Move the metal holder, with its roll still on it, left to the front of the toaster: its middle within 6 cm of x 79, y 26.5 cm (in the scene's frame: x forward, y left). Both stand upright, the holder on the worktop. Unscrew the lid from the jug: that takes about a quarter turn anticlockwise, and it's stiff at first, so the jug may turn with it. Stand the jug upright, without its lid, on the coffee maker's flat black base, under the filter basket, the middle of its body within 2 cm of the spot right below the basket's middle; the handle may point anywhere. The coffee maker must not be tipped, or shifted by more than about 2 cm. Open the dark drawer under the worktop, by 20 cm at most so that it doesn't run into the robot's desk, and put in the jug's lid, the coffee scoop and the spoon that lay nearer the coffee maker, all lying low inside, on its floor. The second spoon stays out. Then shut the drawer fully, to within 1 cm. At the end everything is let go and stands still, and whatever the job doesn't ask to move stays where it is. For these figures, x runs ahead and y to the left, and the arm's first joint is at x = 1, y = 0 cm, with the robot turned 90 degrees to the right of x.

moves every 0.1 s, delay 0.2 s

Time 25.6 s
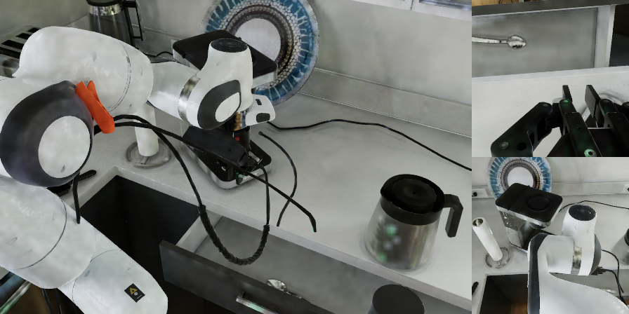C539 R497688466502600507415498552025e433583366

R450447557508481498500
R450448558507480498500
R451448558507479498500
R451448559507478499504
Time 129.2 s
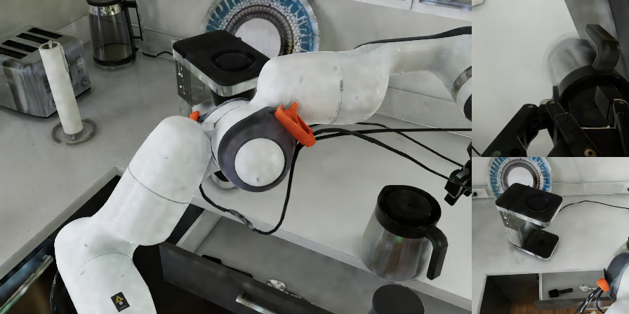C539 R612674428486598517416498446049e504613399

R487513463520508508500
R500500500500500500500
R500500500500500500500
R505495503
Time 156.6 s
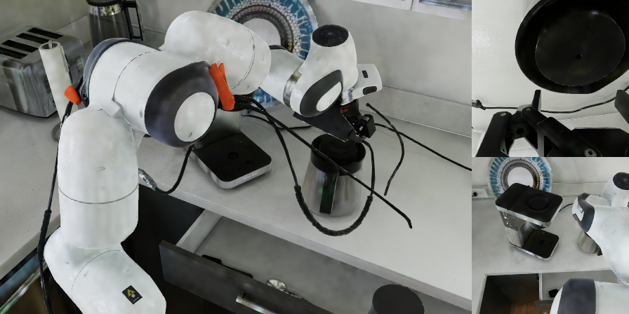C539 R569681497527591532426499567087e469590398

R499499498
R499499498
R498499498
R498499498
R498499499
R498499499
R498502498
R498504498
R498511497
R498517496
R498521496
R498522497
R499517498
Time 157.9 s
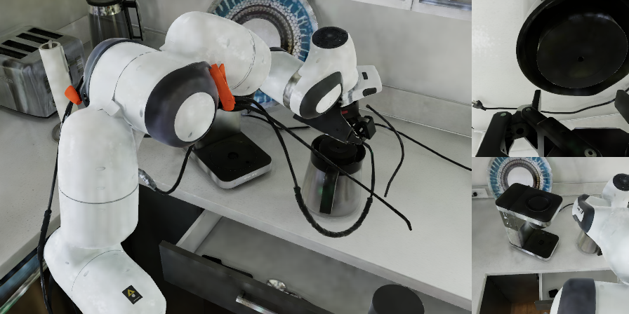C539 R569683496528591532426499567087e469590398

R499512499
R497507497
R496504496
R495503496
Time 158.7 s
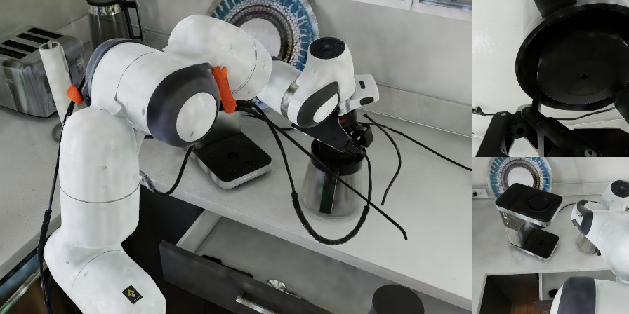C539 R569687495528591531426499567087e470590398

R496500496
R496500496
R496500497
R497500497
R498501498
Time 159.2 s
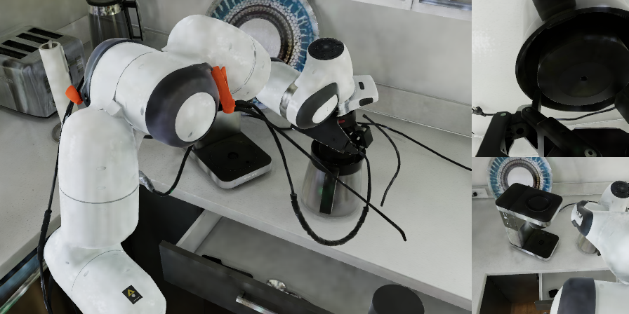C539 R568687495528591531426499567087e469590398

R499501499
hold
hold
hold
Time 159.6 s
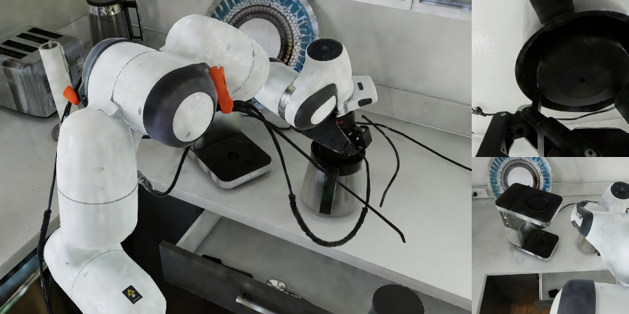C539 R568687494528591532426499567087e469590398

R500502499
R499502499
R499503499
R499504499
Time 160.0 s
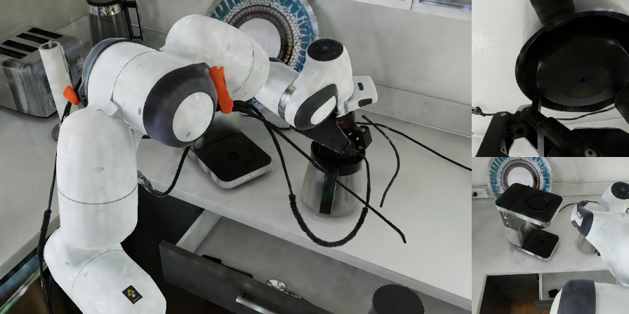C539 R567687494528590532426499567087e469590398

R499504499
R499504499
R499504499
R499504499
R499504499
R499504499
R499503499
R499503499
R499503499
R499503499
R499503499
R499503499
R499503499
R500503499
R500502499
R500502499
R500502499
R500502500
R500502500
R500502500
R500502500
R500502500
R500503499
R499503499
R499504499
R499504499
R499504499
R499504499
R499504499
R499504499
R499504499
R499504499
R499504499
R499504499
R499504499
R499504499
R499504499
R499504499
R499504499
R499504499500500500460
R499504499500500500460
R497508498499500501460
R496512497498500502490
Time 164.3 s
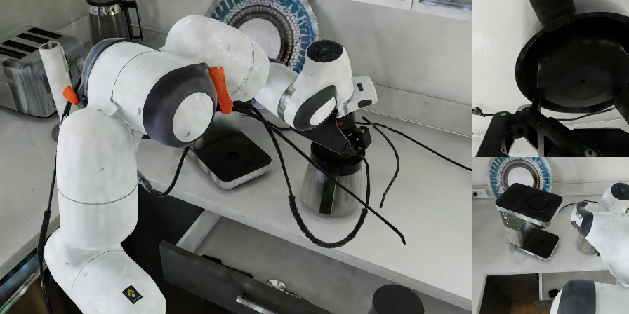C539 R567687494528590532426499567086e469589398

R491521493497500504490
R486531490495500507490
R484534489494498507490
R482538488494496508490
R482538489494493508490
R482537489494491508490
R482537490494490508490
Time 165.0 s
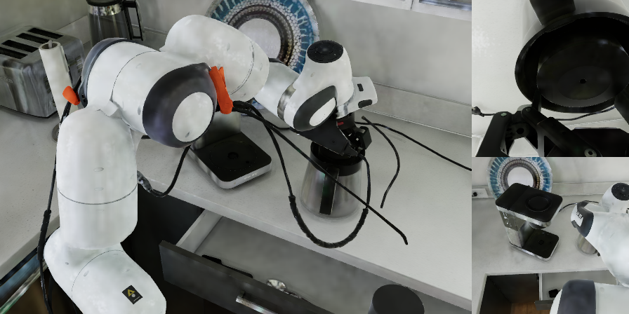C539 R567688494527590533425499566086e469589397

R482537490494490508490
R483537490494489507490
R484537491494489507490
R484536491494489507490
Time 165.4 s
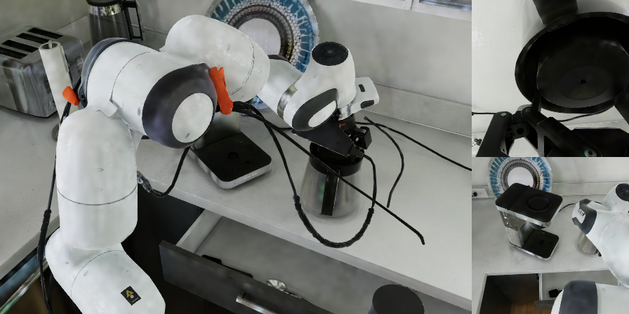C539 R566688494524591535420498559086e469589397

R484536491494488507490
R485536491494488507490
R486535492494488506490
R487535492494488506490
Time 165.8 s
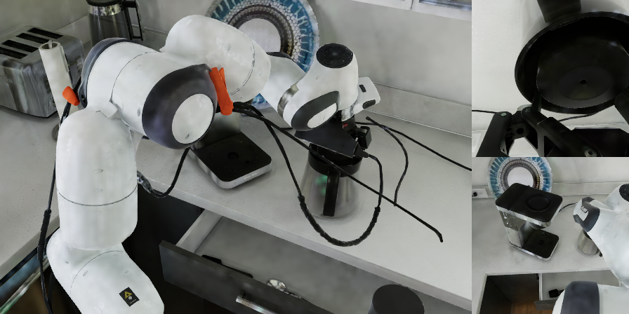C539 R565688494520591537414498552086e469589396

R487535492494488506490
R488535492494488506490
R488534493495488506490
R489534493495488506490
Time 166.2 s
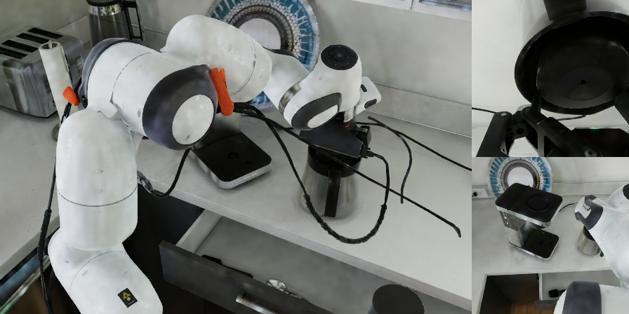C539 R563688494516591539409498542086e469589396

R490534493495488506490
R491533493495488506490
R491533493495488505490
R492533494495488505490
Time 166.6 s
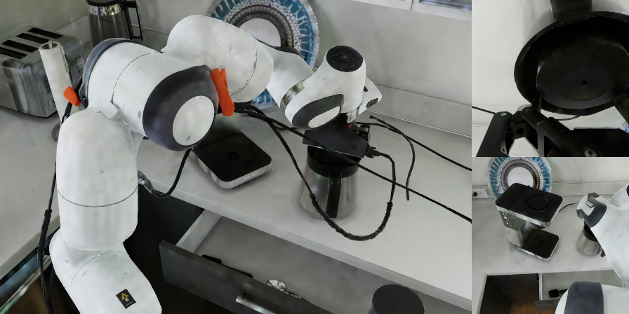C539 R562688494513591540406498534086e470589396

R493532494495487505490
R494532494496487505490
R495531495496486505490
R495531495496486505490
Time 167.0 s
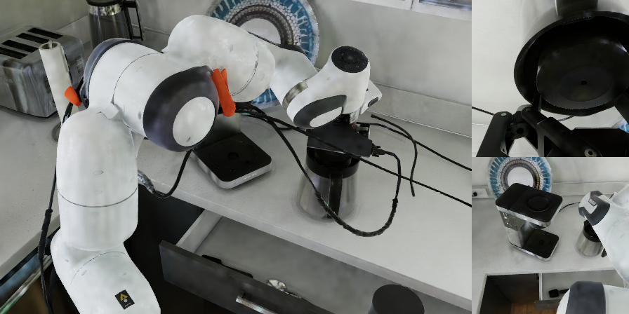C539 R561688493509591540403498525086e470589395

R496530496496485505490
R497529496496485504490
R497529496496484504490
R498528496497484504490
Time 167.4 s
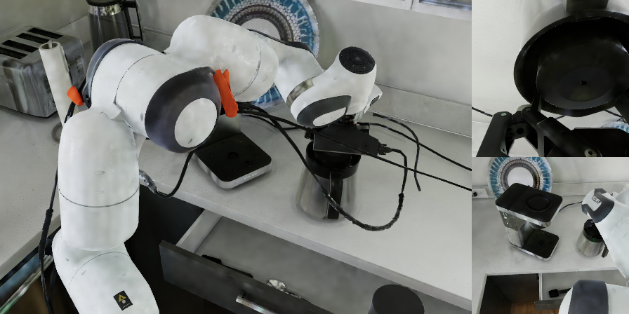C539 R560688493504591541401498513086e471589395

R499527496497484504490
R499527495497484504490
R500526496497485504490
R501523496497484503490
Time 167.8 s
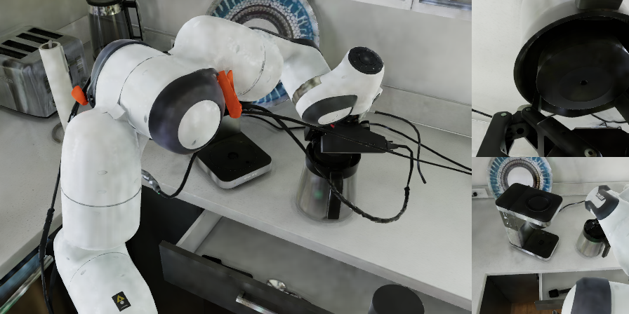C539 R559689493498591541400498498086e472590396

R502521497498483503490
R503514500499481502490
R505507503501479501490
R505503504501477501490
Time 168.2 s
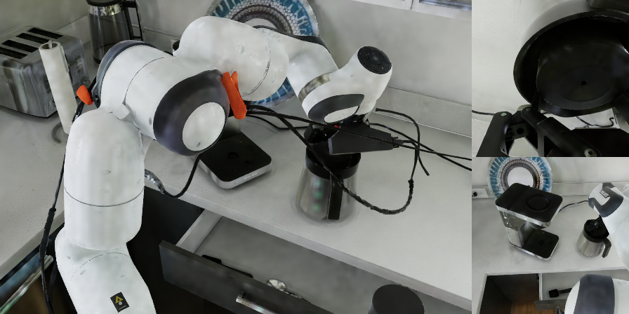C539 R557689493491591540401498483086e474591396

R506500505502475501490
R506500504501472500490
R506500504501471500490
R507500503500470500490
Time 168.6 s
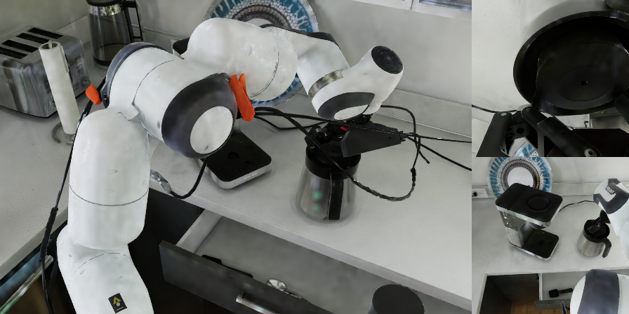C539 R555688492480590538409498458086e478593397

R507500502500469499490
R508500501499468499490
R509500501499468499490
R510500500499469499490
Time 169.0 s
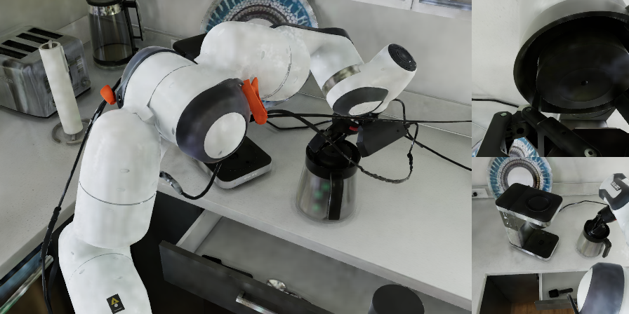C539 R553688491471590532424498435086e482595398

R511500500500469499490
R512500500500469499490
R513500499500469499490
R514500499500469498490
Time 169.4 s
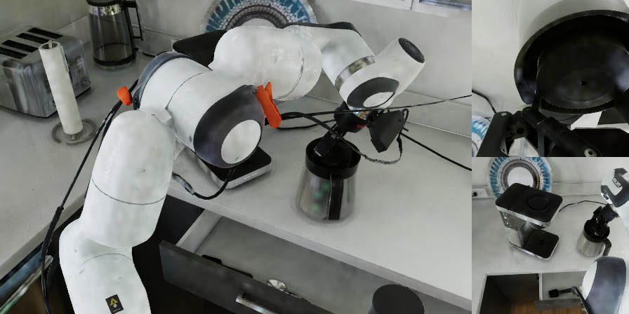C539 R551688489462590522448498415086e487599401

R515500499500470498490
R516498500500472498490
R516497501501474498490
R517496503501480498490
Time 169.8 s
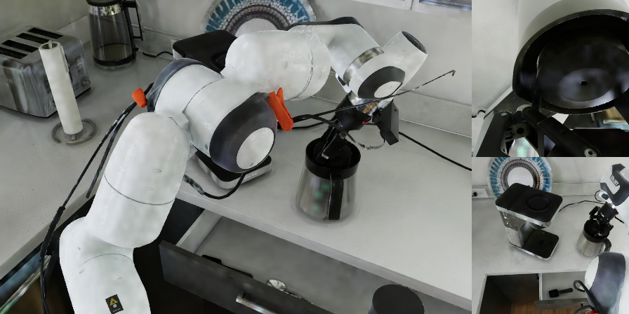C539 R550688487456590509477499403086e491603404

R517496505501486498490
R517497506500492497490
R517497507500495497490
R517497507500497497490
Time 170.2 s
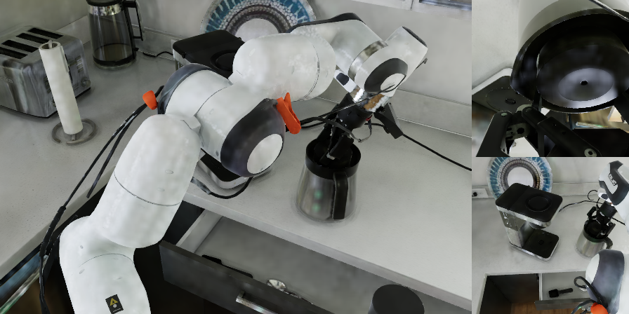C539 R550688485454589501496499400086e494607406

R516497507500498497490
R516497508500499496490
R516497508501500496490
R515497507501500496490
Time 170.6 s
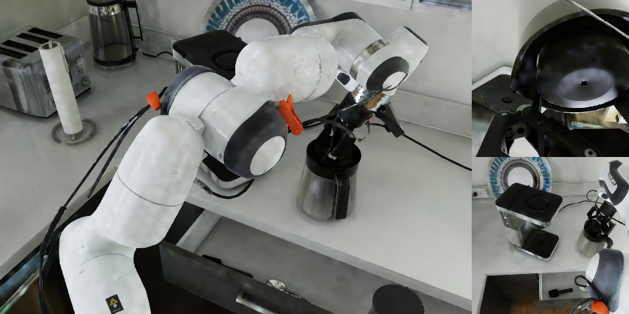C539 R550688485454589499499499400086e495608407

R514496507501500497490
R512496506501501497490
R508496505
R505496503
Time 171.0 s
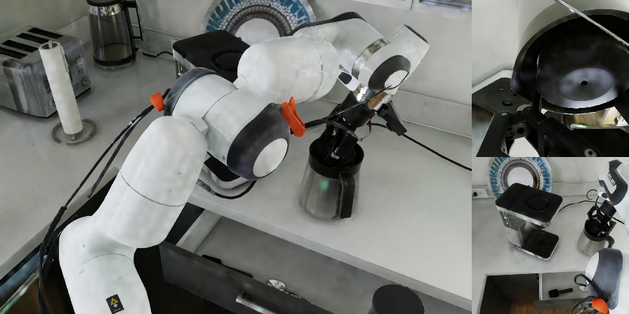C539 R552688486455589499500499400086e496610408

R502496502
R501496501
R500496501
R500496501
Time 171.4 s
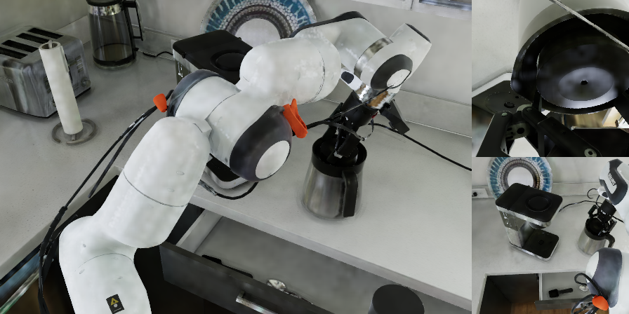C539 R554688487456590499500499400086e497611408

R500496501
R499496500
R499497500
R498497499
R498498499
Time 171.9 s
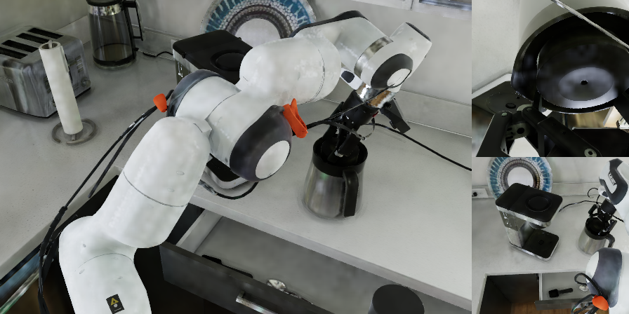C539 R555688487457590500500499400086e497611408

R498498499
R498498499
R498499498
R498499498
